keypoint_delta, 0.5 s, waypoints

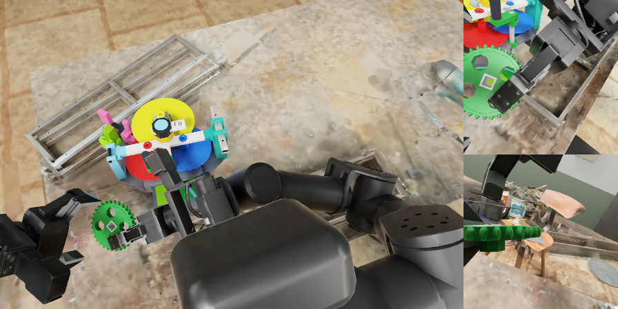R -220 658 202, -88 43 -21, 27 81 52, 14. L -255 613 214, 51 75 42, -33 62 -71, 107. Camera 877, 0 86 52, 100 0 0

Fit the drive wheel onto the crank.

R532558492496473498487457470 L518474563536471474490542457
